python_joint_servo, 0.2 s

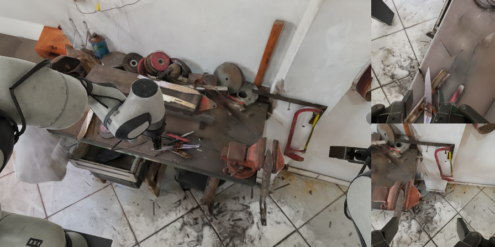R joints -5 -65 -7 -163 -2 125 -10, 345 -406 393, 47 0 -88, 1 -100 1, 88. L joints 3 6 -28 -144 14 154 -149, 437 145 108, 10 3 -99, 92 38 10, 42. Camera 0 -55 957, 53 11 -84, 20 -98 0
right.servo_j([-0.095, -1.130, -0.129, -2.837, -0.037, 2.186, -0.177])
right.gripper.move(0.088)
left.servo_j([0.049, 0.103, -0.485, -2.514, 0.240, 2.685, -2.604])
left.gripper.move(0.042)

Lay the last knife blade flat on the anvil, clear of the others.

left.servo_j([0.045, 0.169, -0.465, -2.500, 0.331, 2.712, -2.678])
left.gripper.move(0.030)
